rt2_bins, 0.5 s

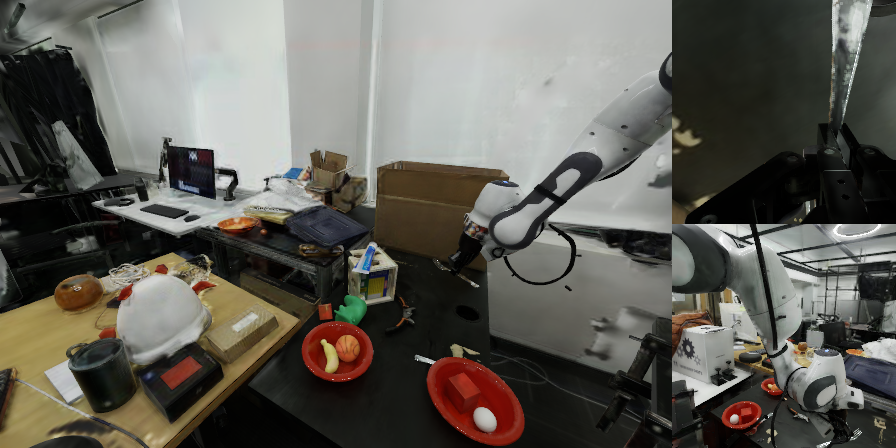R 605 -306 90, 24 -5 -97, 26 97 1, 7. Camera 331 521 563, 69 -63 -36, -67 -74 1

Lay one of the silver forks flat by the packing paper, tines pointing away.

0 138 87 111 128 128 155 255
